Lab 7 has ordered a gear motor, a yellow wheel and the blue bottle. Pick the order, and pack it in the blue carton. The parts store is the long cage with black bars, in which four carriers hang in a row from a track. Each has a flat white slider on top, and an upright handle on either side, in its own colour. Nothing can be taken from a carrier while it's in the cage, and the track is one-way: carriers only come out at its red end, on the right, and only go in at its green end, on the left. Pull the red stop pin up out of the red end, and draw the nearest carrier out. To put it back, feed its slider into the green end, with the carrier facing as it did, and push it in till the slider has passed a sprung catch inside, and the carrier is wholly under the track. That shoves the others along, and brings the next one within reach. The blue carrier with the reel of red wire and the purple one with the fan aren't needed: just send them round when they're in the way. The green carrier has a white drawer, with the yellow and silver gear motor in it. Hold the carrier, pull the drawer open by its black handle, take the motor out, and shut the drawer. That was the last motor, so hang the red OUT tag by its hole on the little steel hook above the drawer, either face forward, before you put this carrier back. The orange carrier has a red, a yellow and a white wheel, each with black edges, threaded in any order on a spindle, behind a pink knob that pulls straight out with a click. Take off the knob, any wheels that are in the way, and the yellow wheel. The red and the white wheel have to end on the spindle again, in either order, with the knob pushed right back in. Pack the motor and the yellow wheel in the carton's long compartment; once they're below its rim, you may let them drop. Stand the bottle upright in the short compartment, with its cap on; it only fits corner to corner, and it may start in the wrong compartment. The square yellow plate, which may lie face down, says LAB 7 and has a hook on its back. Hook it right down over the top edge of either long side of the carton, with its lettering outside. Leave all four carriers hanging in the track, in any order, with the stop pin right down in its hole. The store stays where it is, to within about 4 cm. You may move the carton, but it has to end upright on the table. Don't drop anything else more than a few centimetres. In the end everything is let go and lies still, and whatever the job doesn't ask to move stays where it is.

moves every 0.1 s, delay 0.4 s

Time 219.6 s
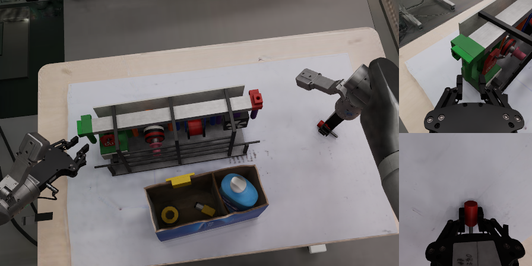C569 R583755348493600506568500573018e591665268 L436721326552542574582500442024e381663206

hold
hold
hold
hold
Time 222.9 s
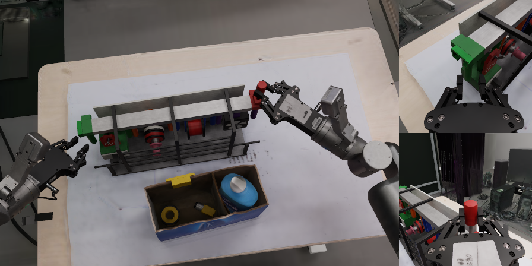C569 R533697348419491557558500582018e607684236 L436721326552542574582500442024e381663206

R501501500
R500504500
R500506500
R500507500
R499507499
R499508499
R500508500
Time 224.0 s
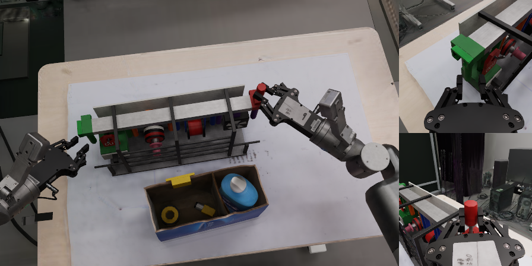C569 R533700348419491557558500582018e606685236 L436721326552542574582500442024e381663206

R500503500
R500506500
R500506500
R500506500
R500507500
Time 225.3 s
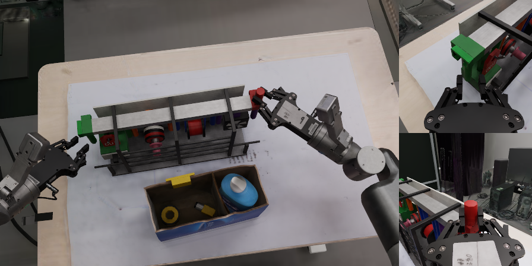C569 R533705348419491558558500582018e604687237 L436721326552542574582500442024e381663206

R500502500500501500517
R500501500500501500517
R500501500499500500514
hold
R500498500
R500497500
R500497500
R509499493
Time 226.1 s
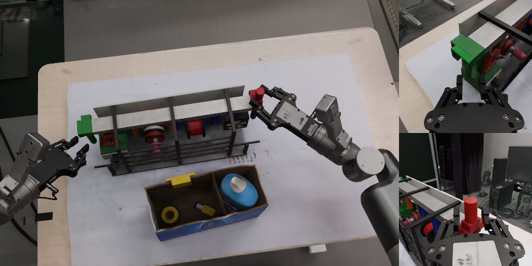C569 R533706348419492558558501581033e605687236 L436721326552542574582500442024e381663206

R518500487
R523503484
R523502483
R514501490
R505499497
R500497500
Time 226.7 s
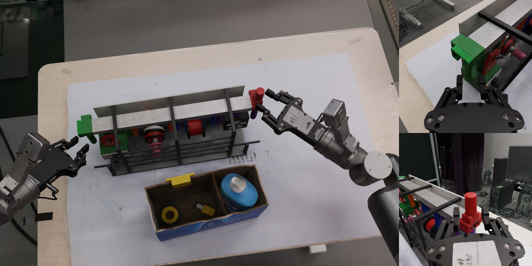C569 R539706344419492558558501581033e607686233 L436721326552542574582500442024e381663206

R501497501
R501498501
R501498501
R501498501
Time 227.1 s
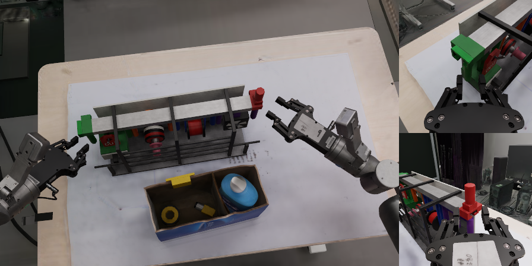C569 R542707342419492558558501582033e610684231 L436721326552542574582500442024e381663206

R501497501
R501497501
R500498500
hold
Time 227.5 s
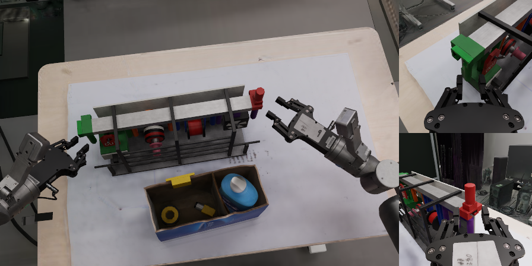C569 R542707342419492558558501581033e610684231 L436721326552542574582500442024e381663206

R500498500
hold
hold
hold
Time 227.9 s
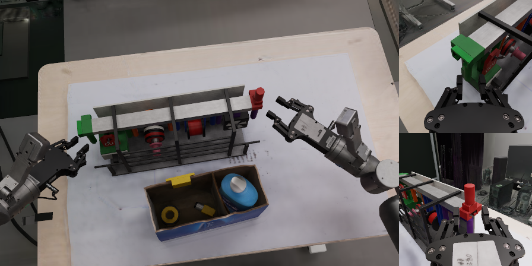C569 R542707342419492558558501582033e610684231 L436721326552542574582500442024e381663206

hold
hold
hold
hold
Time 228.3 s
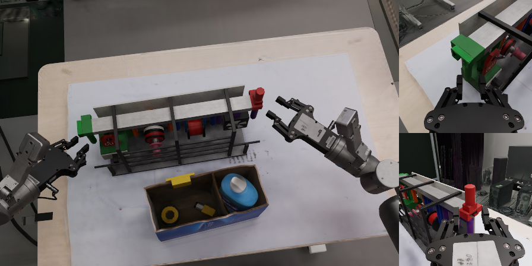C569 R542706342419492558558501581033e610684231 L436721326552542574582500442024e381663206

done
